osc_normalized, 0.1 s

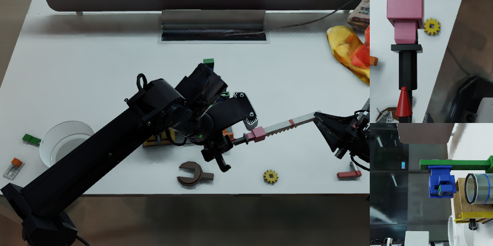R 393 -272 235, 62 78 -7, -4 -5 -100, 14. L 317 -62 239, 16 -50 -85, -92 -39 6, 21. Camera -4 -5 852, 51 4 -86, 6 -100 0

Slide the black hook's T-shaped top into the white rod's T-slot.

[0.000, 0.000, 0.000, 0.000, 0.000, 0.000, 1.00, 0.001, 0.003, -0.002, 0.000, 0.000, 0.000, 0.52]
